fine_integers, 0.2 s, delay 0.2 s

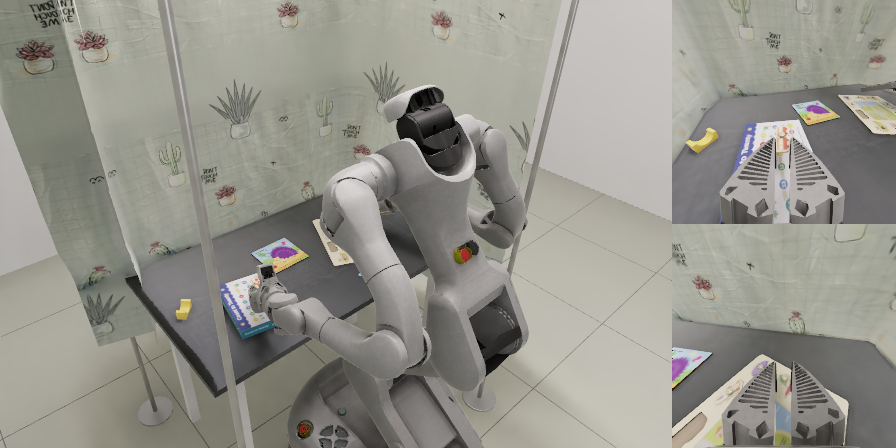R 547 -257 59, 85 17 -49, 19 -98 -1, 27. L 352 233 87, 83 -28 -49, -32 -95 0, 25. Base. Camera -674 810 1103, 63 -53 -56, -65 -76 0
54749,-25706,5945,-26157,-2460,-15224,2670,35212,23350,8671,25411,-4138,14928,2487,0,0,0

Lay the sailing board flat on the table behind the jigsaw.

54958,-25937,6053,-26183,-2512,-15291,2703,35222,23342,8676,25388,-4111,14945,1343,0,-17,-6
